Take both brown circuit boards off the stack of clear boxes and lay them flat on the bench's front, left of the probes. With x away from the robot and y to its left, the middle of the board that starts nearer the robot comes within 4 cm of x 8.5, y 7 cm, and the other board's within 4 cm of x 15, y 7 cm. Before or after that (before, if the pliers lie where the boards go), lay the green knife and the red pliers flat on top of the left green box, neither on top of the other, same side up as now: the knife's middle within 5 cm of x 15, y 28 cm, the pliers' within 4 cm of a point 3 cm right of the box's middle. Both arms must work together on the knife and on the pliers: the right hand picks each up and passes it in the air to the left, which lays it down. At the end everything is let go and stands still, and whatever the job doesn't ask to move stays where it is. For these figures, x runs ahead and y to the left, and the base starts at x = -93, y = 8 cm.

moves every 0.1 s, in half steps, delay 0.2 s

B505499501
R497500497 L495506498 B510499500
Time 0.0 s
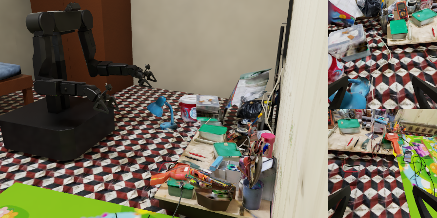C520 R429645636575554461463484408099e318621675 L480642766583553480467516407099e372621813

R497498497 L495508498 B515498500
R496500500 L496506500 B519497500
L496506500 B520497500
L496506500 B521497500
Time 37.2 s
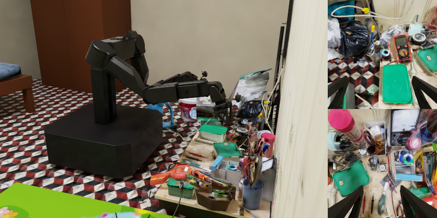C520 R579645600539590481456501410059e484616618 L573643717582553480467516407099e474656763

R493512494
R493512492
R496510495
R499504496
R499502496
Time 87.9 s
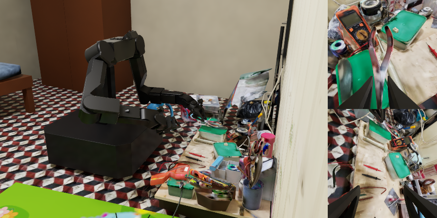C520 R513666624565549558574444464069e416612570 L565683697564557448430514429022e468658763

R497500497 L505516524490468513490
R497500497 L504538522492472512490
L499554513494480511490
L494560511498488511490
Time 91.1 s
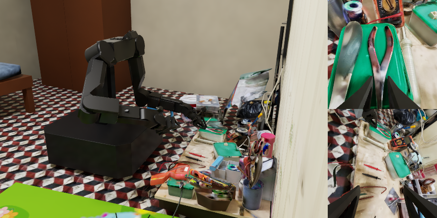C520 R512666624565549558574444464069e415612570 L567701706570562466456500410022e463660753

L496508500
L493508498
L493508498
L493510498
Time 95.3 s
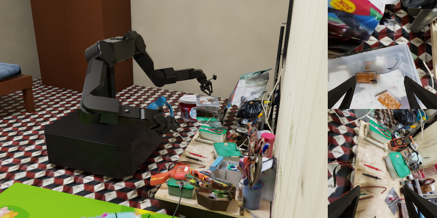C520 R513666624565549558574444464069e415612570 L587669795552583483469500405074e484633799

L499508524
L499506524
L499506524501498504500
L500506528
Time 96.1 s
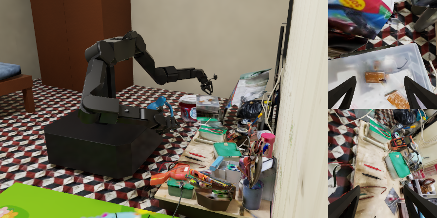C520 R513666624565549558574444464069e415612570 L589670800551584482470499405074e487630801

L495504510
L494504511
L494504511
L495504510
L494504511
L494504511
L495504510
L495504510
L494504511
L494504511
L496510512503494503500
L496516512503490503500
L497530508503484501500
L495546504501476502500
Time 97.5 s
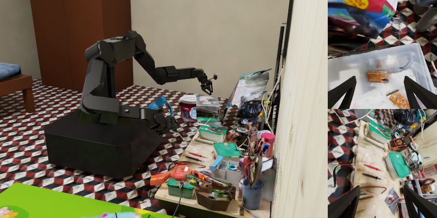C520 R513666624565549558574444464069e415612570 L589671801551584485472499404074e487630801

L494552490497484503500
L492546490499492503500
L491538505501494502500
L489540504500494504500
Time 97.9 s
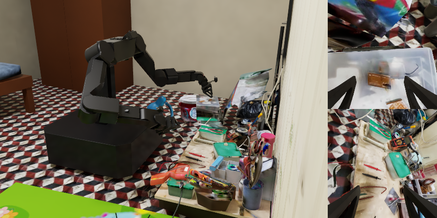C520 R512666624565549558574444464069e415612570 L590676802553584492485500401074e487633798

L487542501500494506500
L488534496
L489532498
L490530502
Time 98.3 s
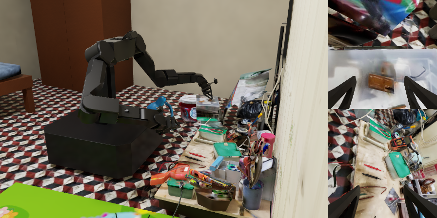C520 R512666624565549558574444464069e415612570 L590680803554584494489500401074e487634797

L486536503
L487532501
L489528500
L490522497
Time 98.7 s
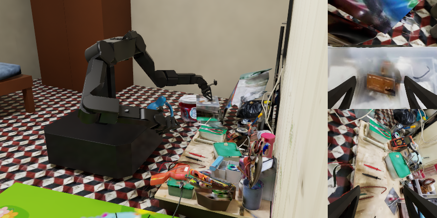C520 R512666624565549558574444464069e415612570 L590682803554584494490500401074e487634797

L490518497
L492516497
L493516498
L492516497
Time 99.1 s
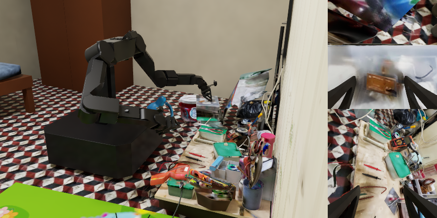C520 R512666624565549558574444464069e415612570 L590684803553584495490500401074e487634797

L493516498
L492514497
L493514498
L493514498
L493514498
L493514498
L493514498
L493512498
L493512498
L495512498
L493512498
L493512498
L495512498
L495510498
L493512498
L495512498
L495512498
L493512498499500503460
L493512498499500503460
L493512498499500503460
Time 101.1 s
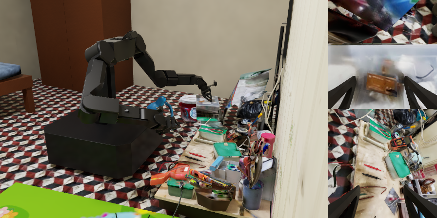C520 R512666624565549558574444464069e415612570 L590684803553584495490500401068e487634797

L493510498499500503460
L493510498499500503460
L493510498499500503460
L495498498
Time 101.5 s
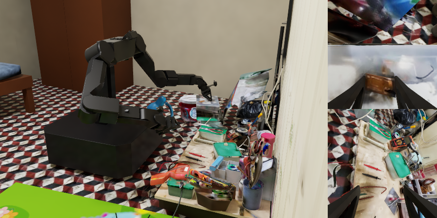C520 R513666624565549558574444464069e415612570 L590684803553584495490500401044e487634796

L495488498
L498452490
L499422481500504496490
L503418458500510489490
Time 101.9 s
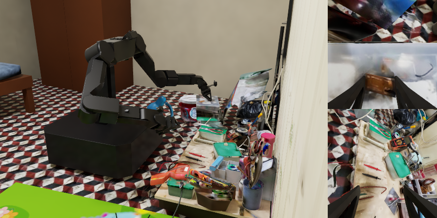C520 R513666624565549558574444464069e415612570 L588684803550587494490499401044e487634796

L500436440500514489490
L493458426500516494490
L493476449500510496490
L495476453500510494490
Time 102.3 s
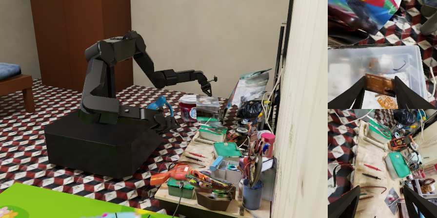C520 R513666624565549558574444464069e415612570 L587673794550586491484499401044e485636795

L488478442500512496490
L486480420500516496490
L491484439500512496490
L492482445500512496490
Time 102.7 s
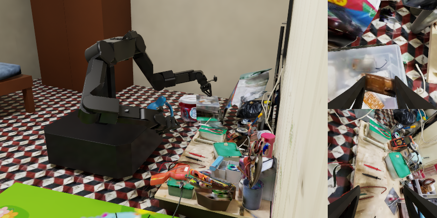C520 R513666624565549558574444464069e415612570 L585670784550586488477499403044e483639792

L488480442500514496490
L487480421500516494490
L488486440499512496490
L487486445500512496490e496502501
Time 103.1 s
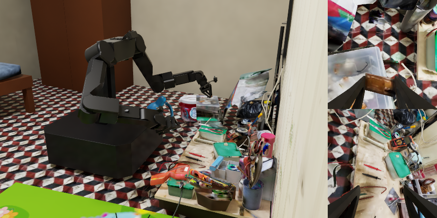C520 R512666624565549558574444464069e415612570 L583668773549586484470500405044e483642789

L488482440501512497490e499500503
L483482427503518497490
L492478452500512494490
L490486442498512494490
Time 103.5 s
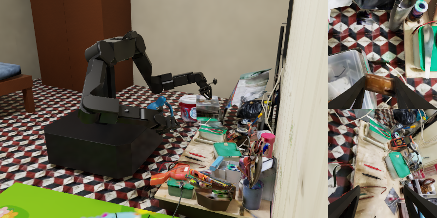C520 R512666624565549558574444464069e415612570 L581668760547586481462500407044e483644786

L489488432499514496490
L485488418499516496490e507504491
L490486442499512496490e507496502
L492484447500512494490
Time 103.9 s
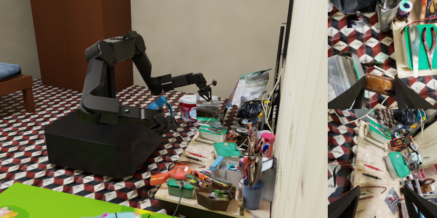C520 R512666624565549558574444464069e415612570 L578668749545586477456499410044e483645784

L494486440500512494490
L489488421500516494490
L493486438498512494490e512500491
L494490445498512494490e514496497
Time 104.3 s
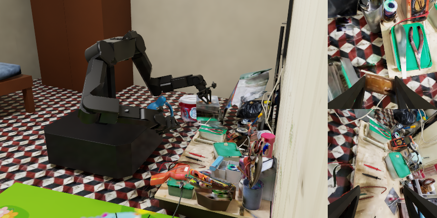C520 R513666624565549558574444464069e415612570 L575669736543586473448499415044e484646781

L493492443500514496490
L491492433500514496490
L495490448498510494490
L490498442499512496490
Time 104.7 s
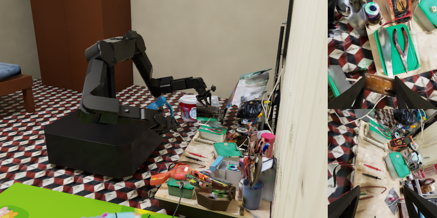C520 R513666624565549558574444464069e415612570 L573671726541586470442499419044e486646778

L492502441500512496490e516500485
L489506423499514496490e519500478
L491506448499510498490
L493512453500508500490
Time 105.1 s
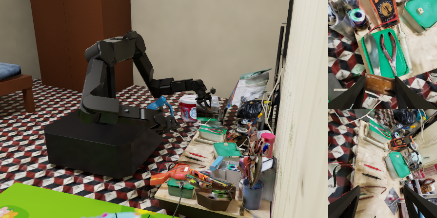C520 R512666624565549558574444464069e415612570 L571672714540585466435500424044e488647774

L492518447500510500490
L489520427497514499490
L491514450500510500490
L491516454500508500490
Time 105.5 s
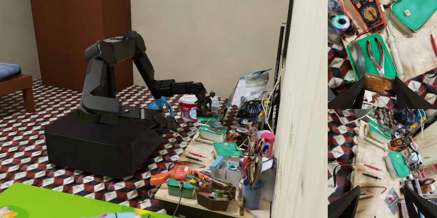C520 R512666624565549558574444464069e415612570 L569674703538585463430500428044e490647769

L495516448501510497490
L487520428500514500490
L491514448498510501490
L493514453500508500490
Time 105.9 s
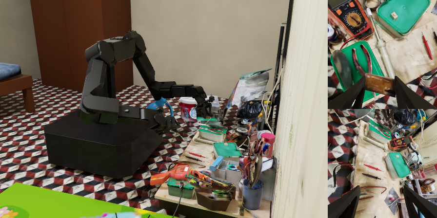C520 R512666624565549558574444464069e415612570 L567678692535585461425500434044e492648763

L493520449502510499490
L487522428498514501490
L491514448498510501490
L493522460503508501490
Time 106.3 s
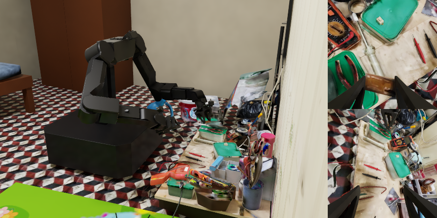C520 R513666624565549558574444464069e415612570 L565681681532585458420500439044e494648757

L495530455502508499490
L487534434501512502490
L488524453501508502490
L496538472500506500490
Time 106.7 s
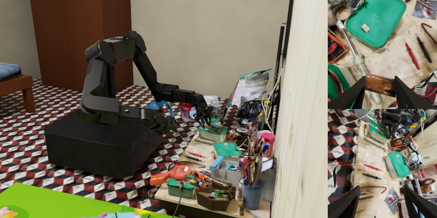C520 R512666624565549558574444464069e415612570 L563686670529585456416500445044e496647750

L501556480
L493574477503504503490
L489548478501506504490
L496550495
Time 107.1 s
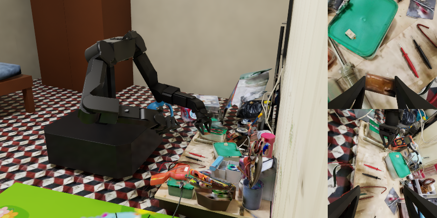C520 R512666624565549558574444464069e415612570 L562694662528584454414501449044e498647745

L508556505
L501568508
L495556504
L496542501
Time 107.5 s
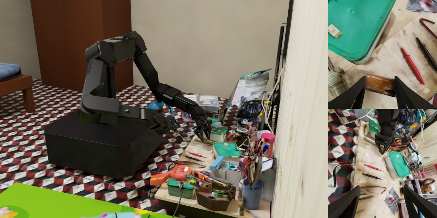C520 R512666624565549558574444464069e415612570 L562704660527584453413500451044e500645741

L503532501
L503530503
L501526502
L501520502
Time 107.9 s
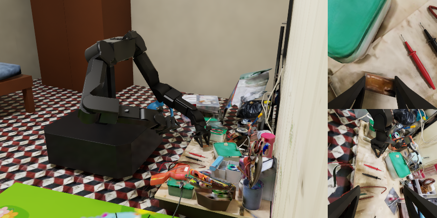C520 R512666624565549558574444464069e415612570 L561712660526584453413500451044e501644738

L503512501
L504510500
L504512499
L502514499
